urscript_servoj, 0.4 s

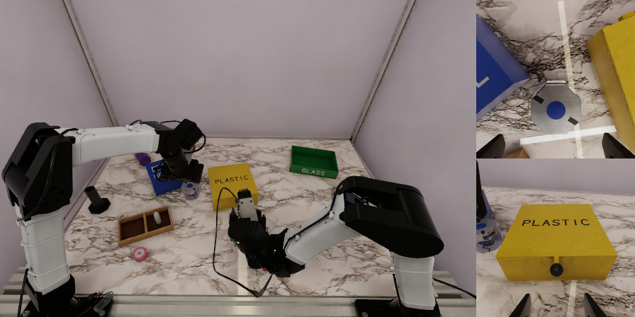R joints 74 118 52 37 58 25, 261 -17 75, 94 21 -25, 22 -98 0, 46. L joints -36 112 88 -49 -9 -26, 371 170 94, 33 -5 -94, -13 -99 0, 83. Camera -163 4 643, 76 -1 -65, 0 -100 2
servoj([1.2967, 2.0640, 0.9064, 0.6523, 1.0045, 0.4339]) # right
rq_move(131) # right
servoj([-0.6281, 1.9532, 1.5402, -0.8622, -0.1516, -0.4602]) # left
rq_move(31) # left

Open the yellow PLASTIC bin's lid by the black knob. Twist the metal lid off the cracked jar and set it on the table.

servoj([1.2259, 2.1396, 0.9703, 0.7199, 0.9295, 0.3652]) # right
rq_move(132) # right
servoj([-0.6211, 2.0133, 1.5053, -0.7432, -0.1454, -0.4550]) # left
rq_move(33) # left
